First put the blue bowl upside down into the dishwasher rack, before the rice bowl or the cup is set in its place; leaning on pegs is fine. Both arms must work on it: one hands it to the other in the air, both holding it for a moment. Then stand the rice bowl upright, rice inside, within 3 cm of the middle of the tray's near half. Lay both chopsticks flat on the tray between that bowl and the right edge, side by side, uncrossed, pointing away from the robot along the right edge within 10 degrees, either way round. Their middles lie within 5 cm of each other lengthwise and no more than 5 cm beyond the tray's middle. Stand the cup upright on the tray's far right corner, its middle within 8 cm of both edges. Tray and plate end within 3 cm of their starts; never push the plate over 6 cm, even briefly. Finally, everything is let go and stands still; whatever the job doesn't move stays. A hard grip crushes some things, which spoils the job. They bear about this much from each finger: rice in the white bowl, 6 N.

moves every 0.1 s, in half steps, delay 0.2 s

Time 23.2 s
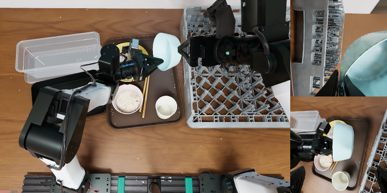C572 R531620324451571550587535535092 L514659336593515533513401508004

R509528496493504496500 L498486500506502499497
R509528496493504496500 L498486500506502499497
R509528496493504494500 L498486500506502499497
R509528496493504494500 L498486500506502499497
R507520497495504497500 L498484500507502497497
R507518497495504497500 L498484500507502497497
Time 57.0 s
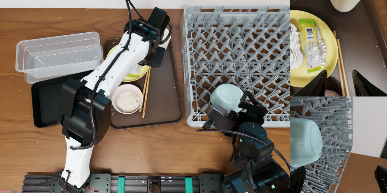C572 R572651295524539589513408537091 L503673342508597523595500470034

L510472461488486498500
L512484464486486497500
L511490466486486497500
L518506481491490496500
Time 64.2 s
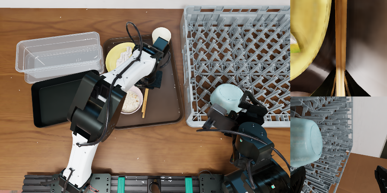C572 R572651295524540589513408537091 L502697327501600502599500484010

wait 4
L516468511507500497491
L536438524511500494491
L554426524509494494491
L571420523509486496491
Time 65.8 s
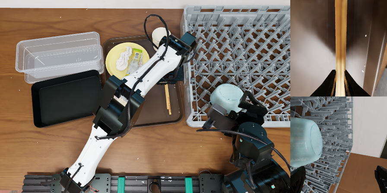C572 R572651295524540589513408537091 L520692329500600501600500507010

L501524504
L496528499
L495528497
L496526499
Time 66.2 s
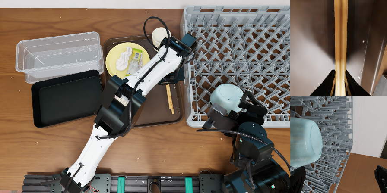C572 R572651295524540589513408537091 L522694330501600503599499511011

L496522499
L494510501
L491504502
L493504503
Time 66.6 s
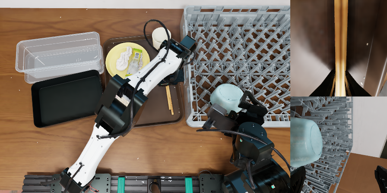C572 R572651295524540589513408537091 L522697330501600503599499511011

L493504503
L493502503
L493504503
L493504503
L493504503
L493504503
L493504505
L493502503
L495502505
L497502505
L495502505
L497502505
L497502505
L497502505
L497502505
L497502505
L497502505
L497502505
L497502505
L497502505
L497502505
L499502506
L499502504
L499502504
L497502505502500502520
L497502505502500502520
L497502504502500502514
hold
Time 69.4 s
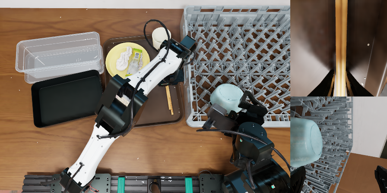C572 R572651295524540589513408537091 L521697330500600503599500511014

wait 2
L508472512505500495500
L518442522510500492500
L516412520508502491500
L513390515507502493500
L495400495501506504500
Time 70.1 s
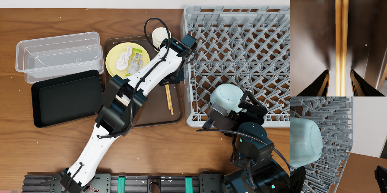C572 R572651295524540589513408537091 L521695331499600504599500511029

L484414480496510511500
L466440466497514514500
L460458459500518512500
L454458448500518512500
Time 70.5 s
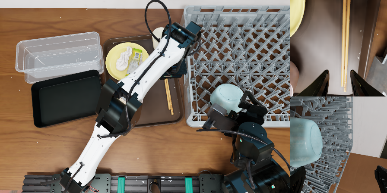C572 R572651295524540589513408537091 L520680329496600501599504511029

L454438448505520507500
L455434452509518504500
L456442454507518504500
L466456466508514502500
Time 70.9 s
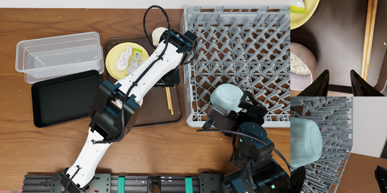C572 R572651295524540589513408537091 L511679320484599495599516503029

L473472474506512501500
L478480477506512499500
L480482479506510499500
L483478482507510497500
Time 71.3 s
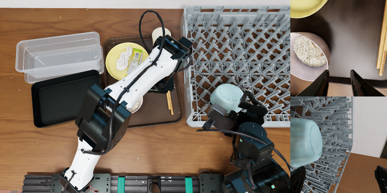C572 R572651295524540589513408537091 L505677314480598496598520498029

L487474485507508495500
L490472488507508495500
L490474488507508495500
L490476488507508495500
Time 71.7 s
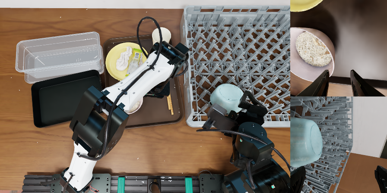C572 R572651295524540589513408537091 L501679311478597496597522496029

L490476488507506495500
L495472493507506495500
L501470496507506493500
L502468498507506493500
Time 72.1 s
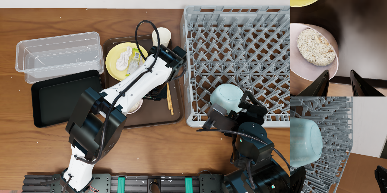C572 R572651295524540589513408537091 L500680310477597496597523494029

L502468498506506493500
L502468498506504493500
L502470498507504493500
L502470498507504493500
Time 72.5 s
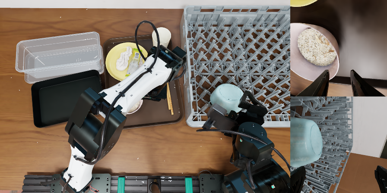C572 R572651295524540589513408538091 L499680309477597497597523494029

L502470498506504493500
L502468498506504493500
L504468499507504493500
L502468498507504493500
L502468498506504493500
L502468498506504493500
L504470499506504493500
L504470499507504493500
L504468499507504493500
L502468498506504493500
L502470498506504493500
L502470498506504493500
L502468498506504493500
L502468498506504493500
L504468499506504493500
L504470499507504493500
L504470499507504493500
L502470498506504493500
L498492500506504493500
L494510499506504493500
L491514496505504495500
L489510496503504495500
L492506498505504495500
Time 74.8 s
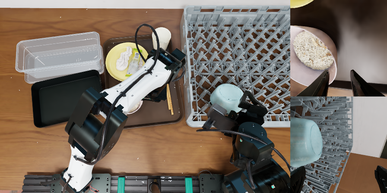C572 R572651295524540589513408538091 L499684309477597498597523493029

L492504500505504495500
L492500500505502495500
L491496502503502495500
L489494502
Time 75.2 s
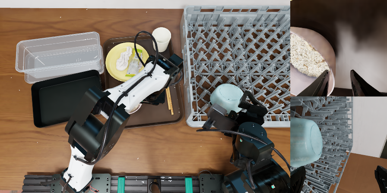C572 R572651295524540589513408538091 L499689309478597498597522493029

L491496504503502495500
L489498504
L489498504
L489494502
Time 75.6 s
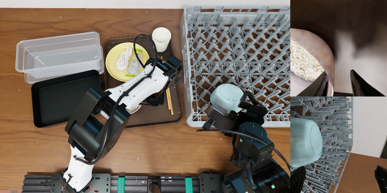C572 R572651295524540589513408538091 L498691309478598499597522492029

L491488502
L493486503
L495486505
L493486505
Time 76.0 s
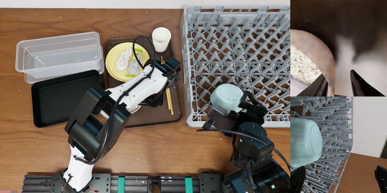C572 R572651295524540589513408538091 L497693308478598499597522492029

L493484505
L495484505
L495484505
L495486505
L493484505
L493484505
L495484505
L495484505
L495484505
L495484503
L495484503
L495486503
L497484504
L497484504
L497484504
L497484504
L497484504
L497484504
L497484504
L499484504
L502486502
L502492500
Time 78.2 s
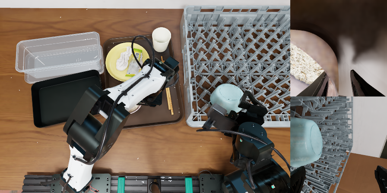C572 R572651295524540589513408538091 L497692309478598499597522492029

hold
hold
hold
L502496498
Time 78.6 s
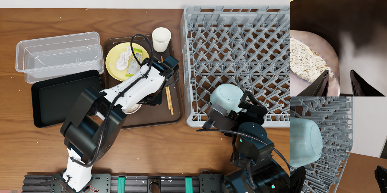C572 R572651295524540589513408538091 L497691309480598500598520492029

L504492499
L504492499500500500472
L504492501500500500472
L505492503502500500492
L506492501
L505492503
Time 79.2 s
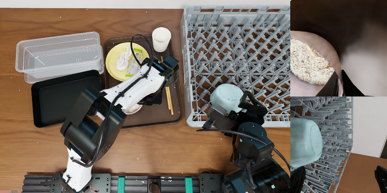C572 R572651295524540589513408538091 L497691309480598500598520492003

L505492503
L514466513507500495498
L521438525512500492498
L532414521510500492498
L541400519509500494498
L560430508507500495498
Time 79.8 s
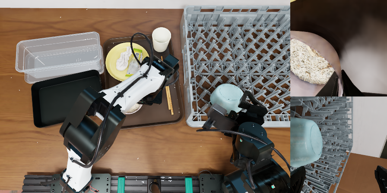C572 R572651295524540589513408538091 L497688309480598500598520492003

L579464502504498499498
L583512495500498502498
L571550490495498505498
L548566487493496507498
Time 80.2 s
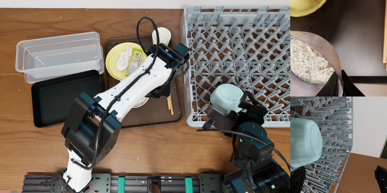C572 R572651295524540589513408538091 L503676311482598503598518492003

L532558492497496505498
L527546497
L519542498
L510546492497498505498
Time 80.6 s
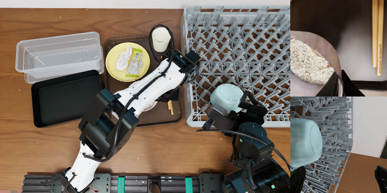C572 R572651295524540589513408538091 L511683310481598501598519491004

L503544486494498507498
L503544484494498507498
L503542484494498507498
L505542487496498507498
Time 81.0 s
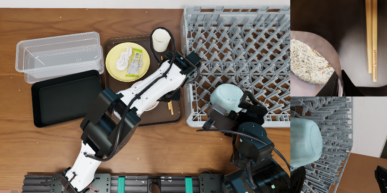C572 R572651295524540589513408538091 L512685311482598502598518492004

L505544487496498507498
L502536488494498507498
L500528492494500507498
L500524492496500507498
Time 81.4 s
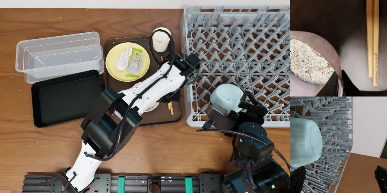C572 R572651295524540589513408538091 L512688311483598502598518493004

L502524492496500507498
L502524490496500507498
L502524492496500507498
L502524492496500507498
L502524492496500507498
L502524492496500507498
L502524492496500507498
L501518494497498505498
L505508497
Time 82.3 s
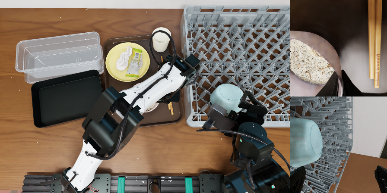C572 R572651295524540589513408538091 L512690310481598501598519492004

L504506499
L504506499
L504506499
L504506499
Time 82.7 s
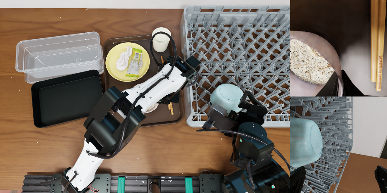C572 R572651295524540589513408538091 L512691310480598501598520493004

L504506499
L504506499
L504506499
L503506496
L503506496
L501506496
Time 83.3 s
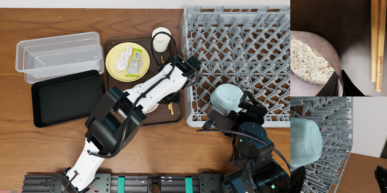C572 R572651295524540589513408538091 L512691310479598501598521493004

L501506496
L501506496498500500532
L501506496498500500532
L503502496498502500519
L502494498
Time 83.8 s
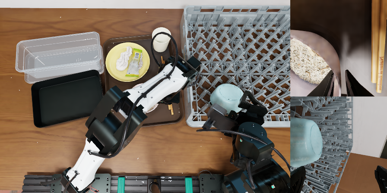C572 R572651295524540589513408538091 L512692310478598500597522493024

L504490501
L504490503
L516452510506500493500
L529414516509500488500
L536378516511502488500
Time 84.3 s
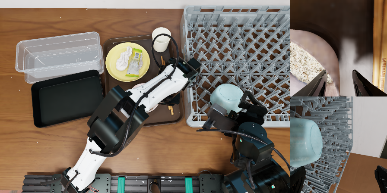C572 R572651295524540589513408538091 L512693310478597500597522493034

L535360509511504488500
L520370504520510484500
L507386504529516479500
L476398499535520481500
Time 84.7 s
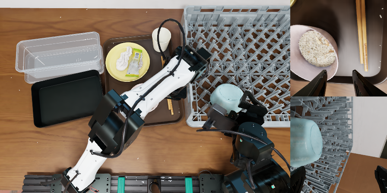C572 R572651295524540589513408538091 L516677311480598502598520492034

L455398499541526480500
L431408498542530482540
L417422495542532486540
L415432497539532488537
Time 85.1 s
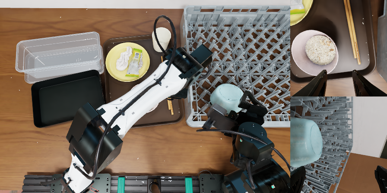C572 R572651295524540589513408538091 L516665311493598520599510486044

L411438504539530488518
L413440506539528488509
L414442501541530488500
L419444497541530488500
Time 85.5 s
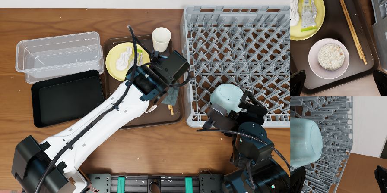C572 R572651295524540589513408538091 L506656310508591540597502474091

L422446494539532488500
L426448493537532487500
L430452492537534487500
L457468489526528493500
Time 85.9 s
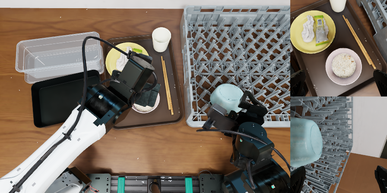C572 R572651295524540589513408538091 L494648312522579557593500465091

L481484484515524499500
L499494487506518501500
L494496491506510501500
L491492492506506499500
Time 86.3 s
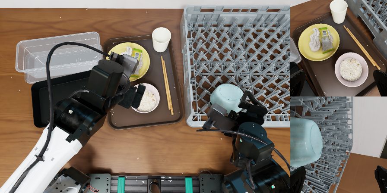C572 R572651295524540589513408538091 L487644311531571563590500455091

L489494494506504499500
L491494494506504499500
L489492494506504499500
L489490496506504499500
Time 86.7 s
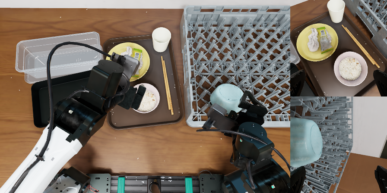C572 R572651295524540589513408538091 L488644311532571562589500454091

L489492496506504499500
L489492496506502499500
L489490494506502499500
L489492494506502499500
L489492496506502499500
L489490496506502499500
L489490494506502499500
L489492496506502499500
L489492496506502499500
L489492496506502499500
L489490496506502499500
L489492494506502499500
L491490494504502499500
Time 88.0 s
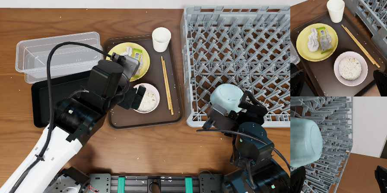C572 R572651295524540589513408538091 L488644311533571562588500453091

L493492496
L493492496
L493492496
L493492496
L493492496
L493492496
L495494497
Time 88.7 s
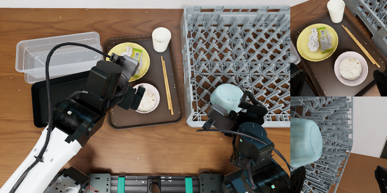C572 R572651295524540589513408538091 L487644311533571563588501453091

L496498497
hold
hold
hold
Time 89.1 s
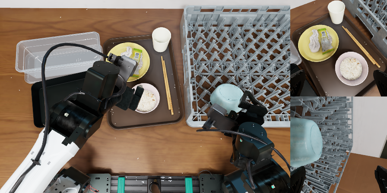C572 R572651295524540589513408538091 L487643311533570563588501452091

hold
hold
hold
hold
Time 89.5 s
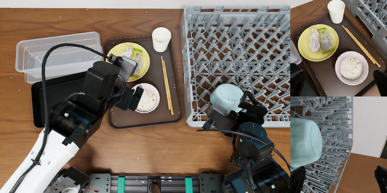C572 R572651295524540589513408538091 L486643310533570563588501452091

done
